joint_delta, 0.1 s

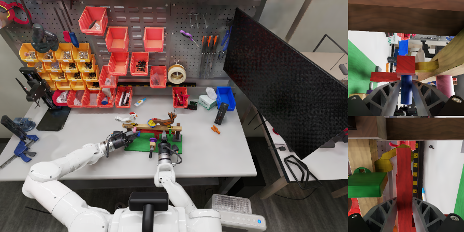R joints -88 -78 51 -120 83 -36 -29, 525 -19 120, 100 6 -1, -1 1 -100, 18. L joints -15 -32 58 -86 -162 32 -56, 511 129 120, 47 -88 5, 2 7 100, 14. Camera -81 -61 1046, 62 -2 -78, 0 -100 3

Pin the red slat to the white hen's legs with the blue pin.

R500500500500500500500482 L500497498504499499501486
